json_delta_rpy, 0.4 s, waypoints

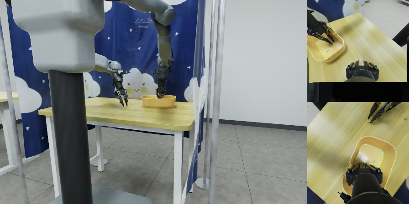R 588 -200 15, -8 10 -99, 77 64 0, 21. L 484 12 18, -25 -43 -87, -87 50 0, 27. Camera -587 -595 265, 92 34 -18, 35 -94 -1

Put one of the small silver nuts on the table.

{"left": {"position": {"x": -3.0, "y": -2.5, "z": -4.9}, "rotation": {"roll": 0.0, "pitch": 0.3, "yaw": -0.1}}}
